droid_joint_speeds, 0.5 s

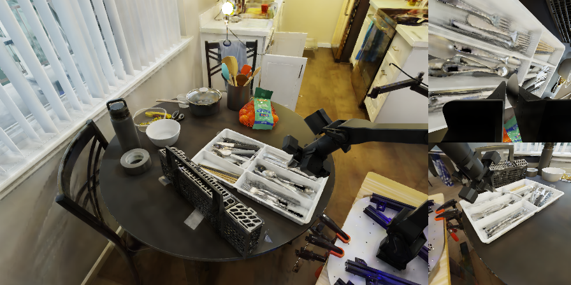R joints -14 87 57 -31 -14 -124, 363 -50 126, 52 12 -85, 77 36 53, 3. Camera 191 550 721, 51 -56 -65, -75 -66 -2

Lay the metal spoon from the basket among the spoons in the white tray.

[-0.08, -0.07, -0.17, 0.11, -0.09, -0.58, 1.00]
